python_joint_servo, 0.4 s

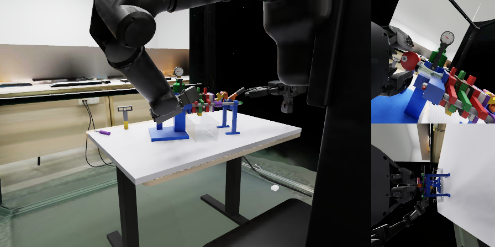R joints 93 -104 -30 -110 135 50 -5, 292 -134 160, 37 91 -17, -93 38 1, 7. L joints -30 74 -79 -115 -6 8 45, 458 220 150, 92 -39 -1, -16 -37 -91, 64. Camera -407 690 313, 79 -55 -26, -57 -82 0
right.servo_j([1.621, -1.811, -0.518, -1.925, 2.363, 0.878, -0.094])
right.gripper.move(0.007)
left.servo_j([-0.525, 1.295, -1.386, -2.015, -0.105, 0.142, 0.792])
left.gripper.move(0.064)

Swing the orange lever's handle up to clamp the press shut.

left.servo_j([-0.534, 1.281, -1.382, -2.006, -0.103, 0.144, 0.783])
left.gripper.move(0.061)
